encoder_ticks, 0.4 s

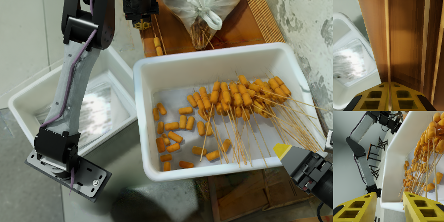R joints 13 52 15 18 -57 52, 208 -119 188, 32 93 -17, 31 -27 -91, 32. L joints 7 148 129 -73 -1 -26, 482 370 9, -3 2 -100, 55 -84 -3, 2. Camera -78 -16 802, 38 21 -90, 47 -88 0
2198,2641,2224,2258,1403,2642,32,2127,3730,3518,1215,2034,1748,2

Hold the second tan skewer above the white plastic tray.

2198,2641,2224,2258,1403,2642,32,2141,3682,3593,1125,2076,1759,0
